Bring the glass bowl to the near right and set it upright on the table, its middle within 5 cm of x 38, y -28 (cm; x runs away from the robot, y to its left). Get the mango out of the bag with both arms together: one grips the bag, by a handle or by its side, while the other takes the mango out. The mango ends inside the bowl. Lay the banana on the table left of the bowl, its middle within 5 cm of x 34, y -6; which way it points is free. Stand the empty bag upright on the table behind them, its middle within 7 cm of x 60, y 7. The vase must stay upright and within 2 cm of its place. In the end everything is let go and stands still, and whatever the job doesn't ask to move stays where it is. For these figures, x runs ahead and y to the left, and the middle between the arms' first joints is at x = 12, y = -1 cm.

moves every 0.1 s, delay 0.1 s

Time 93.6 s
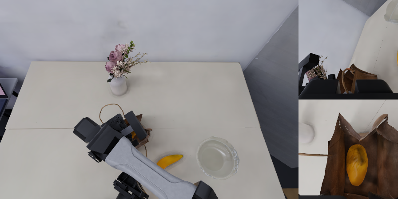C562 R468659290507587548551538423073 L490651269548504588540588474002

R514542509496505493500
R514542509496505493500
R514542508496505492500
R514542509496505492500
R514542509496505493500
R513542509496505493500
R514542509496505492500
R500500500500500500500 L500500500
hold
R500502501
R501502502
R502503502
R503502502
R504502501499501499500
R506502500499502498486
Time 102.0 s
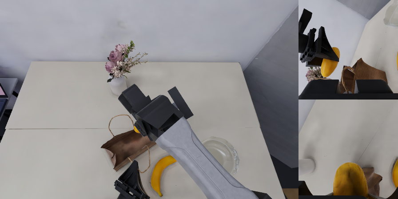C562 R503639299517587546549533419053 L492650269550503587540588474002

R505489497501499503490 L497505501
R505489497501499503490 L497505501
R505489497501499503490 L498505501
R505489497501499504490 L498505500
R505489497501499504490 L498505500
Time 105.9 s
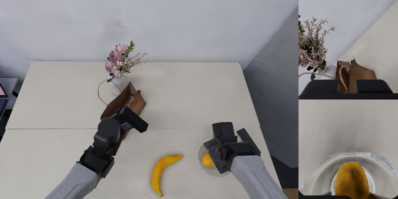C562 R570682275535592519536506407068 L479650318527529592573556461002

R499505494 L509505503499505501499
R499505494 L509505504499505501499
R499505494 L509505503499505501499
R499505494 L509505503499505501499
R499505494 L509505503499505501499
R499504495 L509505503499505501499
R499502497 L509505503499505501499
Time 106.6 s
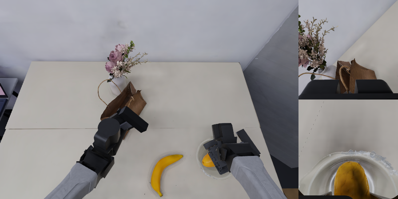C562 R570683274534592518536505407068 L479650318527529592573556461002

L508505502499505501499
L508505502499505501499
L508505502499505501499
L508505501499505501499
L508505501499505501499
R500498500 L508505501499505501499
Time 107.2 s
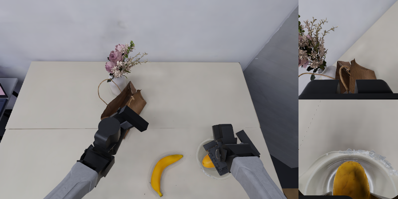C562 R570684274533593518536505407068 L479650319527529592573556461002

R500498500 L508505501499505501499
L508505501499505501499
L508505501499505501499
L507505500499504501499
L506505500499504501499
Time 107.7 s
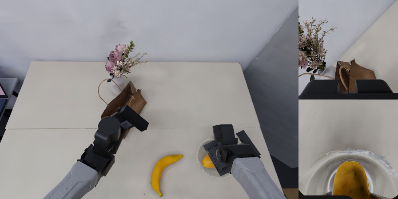C562 R570684274533593518536505407068 L479650319528529592572556460002

L506505499499504501499
L506505499499504501499
L506505499499503501499
L506505499499503501499
L506505499499503501499
L506505499499503501499
L506505499499503501499
L505504499499503500499
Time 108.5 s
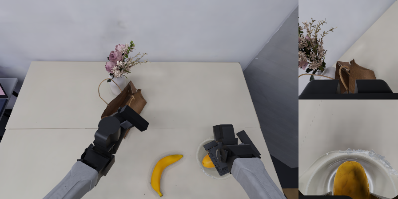C562 R570683274533593518536506407068 L480650319528529591572557460002

L505504499499503500499
L505505498
L505504499
L505504498
L505504498
L504504498
R500497500 L507504497
R500494500 L509504496
R500483500 L512504493
R500474501 L516504491
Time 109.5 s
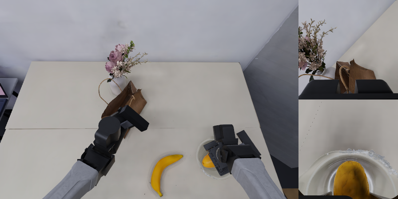C562 R570683272533593517536504407068 L480650319529529591572557460002

R500459507 L518504489499502500540
R500448512504500500500 L518505489499502499540
R499443511504500500500 L511501488499501499536
R499442511504500500500 L501488489503499498514
R499448510504500500500 L495478482505499498500
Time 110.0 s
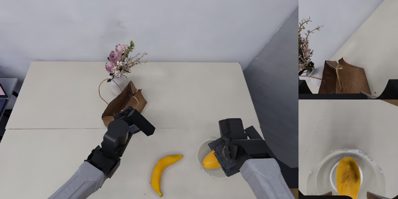C562 R570667271533593515536502407068 L485656316531535588569556454047

R499454509504500500500 L491472473506499498500
R500468507504500500500 L488462464507499497500
R500478507503500500500 L486457460509498496500
R500488504 L485454460509497496500
R500491504 L485454461509497496500
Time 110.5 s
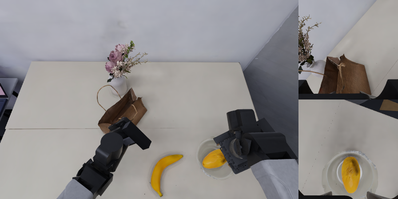C562 R570654273533593518536505407068 L482654303532538587568555451046

R500493504 L486455467509497496500
R500493504 L486457472509497496500
R500493504 L489465482508497497500
R500494503 L492470489508497497500
R500494503 L494475494507497497500
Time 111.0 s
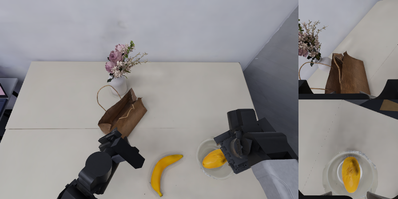C562 R570653273533593518536505407068 L478645291532537587568555452046

R500496503 L495475497508497496500
R500496503 L496474498508497496500
R500496503 L496474498508497496500
R500497503 L497474498508498496500
R500497502 L497474499509498496500
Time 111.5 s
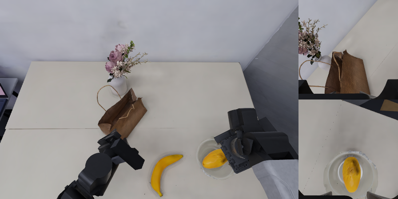C562 R570653273533593518536506407068 L477646290531538587568555452046

R500497502 L497473499509498496500
R500497502 L497474499508498496500
R500497502 L497474499509498496500
R500497502 L497473499509498496500
R500498502 L497474499509498496500
L497474499509498496500
L497474499509498496500
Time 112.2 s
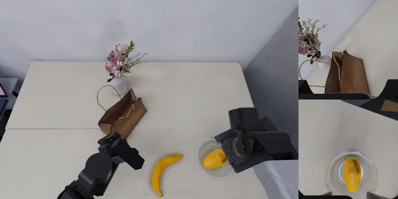C562 R570652274533592519536506407068 L477646290531538587568555452046

L497474499508498496500
L497474499508498496500
L497478499507498497500
L498481500506498497500
L498481500506499497500
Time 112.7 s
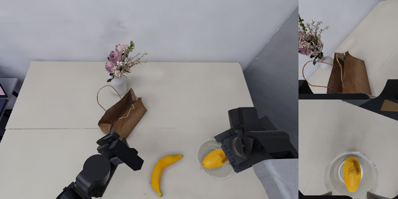C562 R570652274533593519536506407068 L477644290531536588569555453046

L498481500506499497500
L498481500506499497500
L499481500506499497500
L498481500506499497500
L498481500506499497500
L498481500506499497500
L498481500506499497500
L498481500506499497500
L499485500505499498500
L499491500503499499500
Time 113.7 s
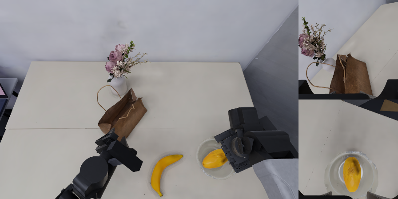C562 R570652274533593518536506407068 L477640290531531590571556456046

L500495500
L500496500
L501496500
L501496500
L501496500
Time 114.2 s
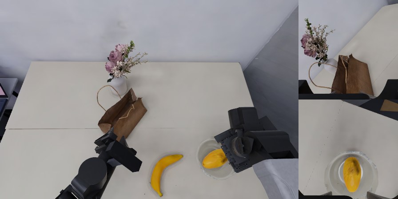C562 R570652274533593518536506407068 L476640290531531590571556456046

L500496500
L501496500
L501496500
L501496500
L500496500
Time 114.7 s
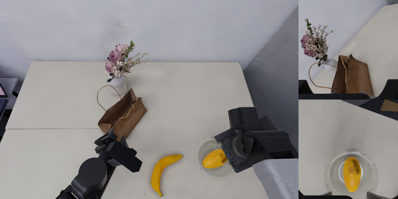C562 R570652274533593518536506407068 L476640290531531590571556457046

L500496500
L500496500
L500497501
L500497501
L500497501
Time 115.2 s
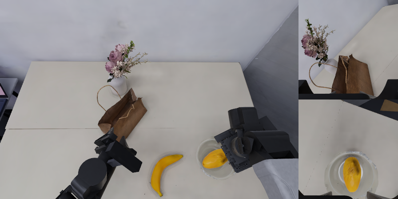C562 R570652274533593518536506407068 L476640290531531590571556457046

L500497501
L500497501
L500497501
L500497501
L500497501
L501497501
done
